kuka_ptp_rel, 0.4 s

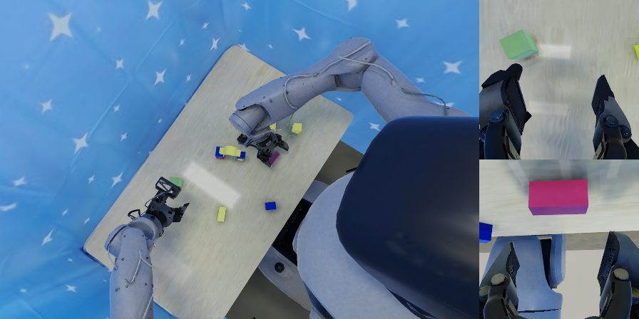R joints -17 -56 -6 -85 12 57 85, 253 -137 64, -56 5 -83, -10 -100 0, 81. L joints -7 -43 34 -80 34 -41 -3, 444 189 124, 5 -57 -82, -100 -9 0, 63. Camera 260 88 1032, 10 -14 -98, -82 -57 0

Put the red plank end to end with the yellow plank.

R: PTP_REL {A1 -1.70, A2 -2.04, A3 -0.37, A4 4.04, A5 -0.28, A6 -2.49, A7 -1.28}
R: GRIP(80.3)
L: PTP_REL {A1 5.82, A2 1.08, A3 -1.66, A4 6.47, A5 8.53, A6 -2.00, A7 19.36}
L: GRIP(62.2)
